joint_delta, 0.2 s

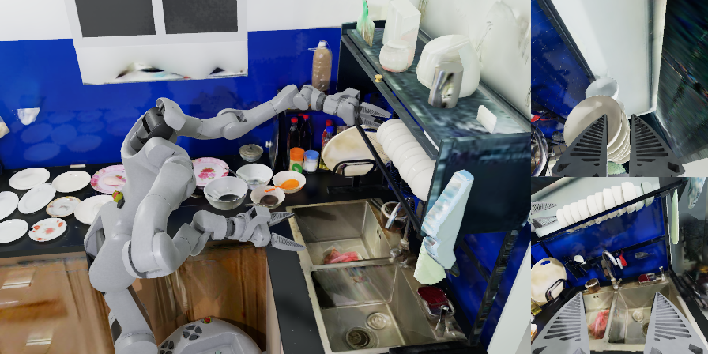R joints -166 -60 42 -167 51 27 -48, 343 -257 394, 93 0 -36, -11 -95 -29, 119. L joints -9 14 16 -58 -116 52 17, 775 -66 625, 55 -84 0, -25 -16 95, 41. Camera -217 -1385 1468, 31 77 -56, 93 -37 0

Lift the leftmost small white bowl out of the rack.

R500500500500500500500499 L481487518528526492472502
